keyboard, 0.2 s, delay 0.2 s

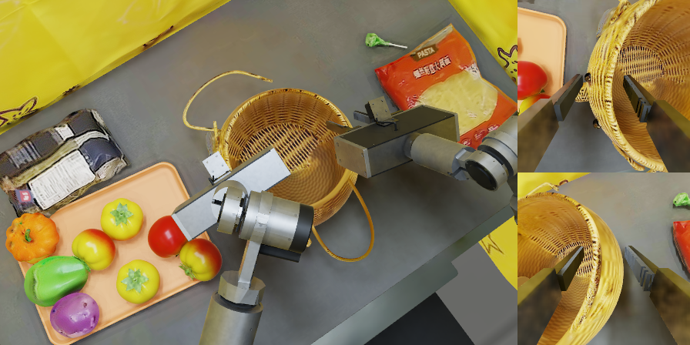R 140 987 340, -43 77 47, 88 24 41, 45. L -41 984 239, -3 94 33, 83 -16 53, 45. Camera 1116, 0 97 25, 100 0 0

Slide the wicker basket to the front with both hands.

R> x45 L> f2 s1 x45
